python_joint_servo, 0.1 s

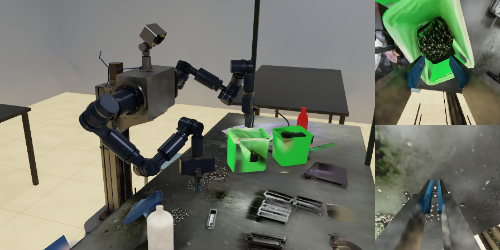R joints 131 -110 32 80 28 -115 -56, 381 -105 37, -1 1 -100, -81 -59 0, 8. L joints -153 -84 141 -92 -59 123 -74, 519 271 262, 1 0 -100, 12 -99 1, 41. Torso joints 529. Base. Camera 940 -1519 911, -37 86 -34, 92 39 0
right.servo_j([2.283, -1.915, 0.562, 1.397, 0.497, -2.015, -0.983])
right.gripper.move(0.008)
left.servo_j([-2.678, -1.472, 2.453, -1.602, -1.026, 2.143, -1.292])
left.gripper.move(0.041)
torso.move(0.529)
base.move(0.000, 0.000, 0.000)

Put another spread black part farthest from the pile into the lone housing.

right.servo_j([2.302, -1.910, 0.556, 1.410, 0.522, -2.028, -0.967])
right.gripper.move(0.003)
left.gripper.move(0.040)
